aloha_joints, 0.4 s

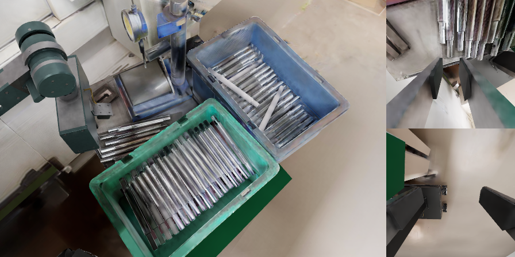R joints -70 73 100 -112 17 134 -5, 426 -415 173, -1 1 -100, 3 -100 -1, 80. L joints -104 -100 122 -92 1 110 14, 455 233 41, -1 0 -100, -73 -68 1, 22. Camera 289 -81 668, 39 19 -90, 46 -89 1
[-1.819, -1.746, 2.127, -1.613, 0.013, 1.920, 0.250, 0.27, -1.222, 1.282, 1.742, -1.953, 0.298, 2.336, -0.088, 1.00]

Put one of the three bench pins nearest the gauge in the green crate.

[-1.792, -1.745, 2.116, -1.550, 0.039, 1.831, 0.284, 0.25, -1.226, 1.278, 1.745, -1.955, 0.299, 2.335, -0.090, 1.00]
